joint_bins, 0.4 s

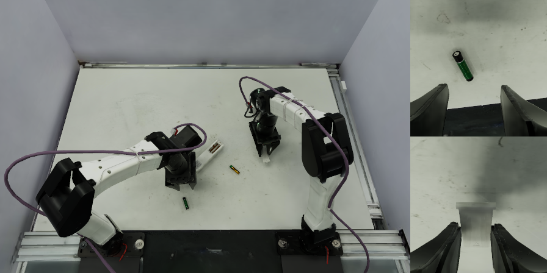R joints 19 116 86 -63 0 8, 309 -196 44, -6 -1 -100, 18 -98 0, 22. L joints -47 88 60 -51 2 -49, 171 80 79, 12 -15 -98, 2 -99 16, 44. Camera -159 13 945, 51 0 -86, -1 -100 -1

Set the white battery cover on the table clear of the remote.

119 123 124 128 128 176 12 136 152 138 108 148 102 123
